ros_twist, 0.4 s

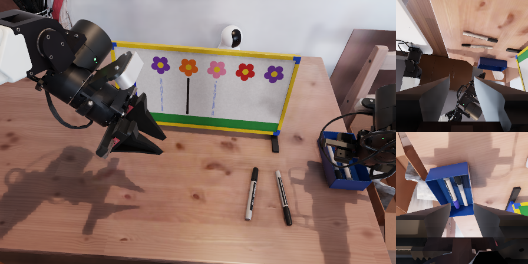R 368 -340 97, 44 -9 -89, 22 98 0, 37. L 286 63 219, -11 -75 -66, 99 -2 -15, 33. Camera 2 -11 586, 65 1 -76, 5 -100 3

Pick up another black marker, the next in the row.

right_twist: {linear: {x: -0.030, y: 0.110, z: 0.005}, angular: {x: -0.01, y: -0.08, z: 0.02}}
right_gripper: {position: 0.038}
left_twist: {linear: {x: 0.001, y: -0.006, z: -0.001}, angular: {x: 0.01, y: 0.01, z: -0.04}}
left_gripper: {position: 0.034}
